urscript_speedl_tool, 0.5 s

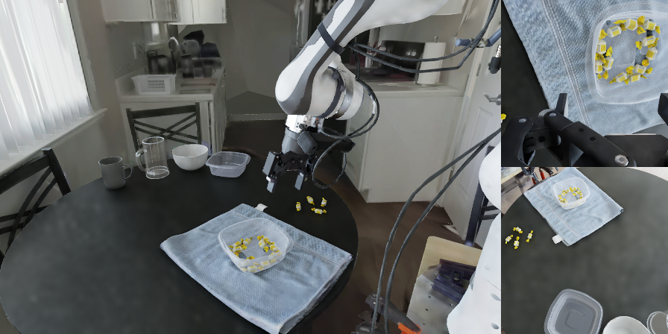R 80 383 721, -22 97 -3, -84 -21 -51, 88. Camera 562, -1 40 92, 100 2 0

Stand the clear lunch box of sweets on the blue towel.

halt
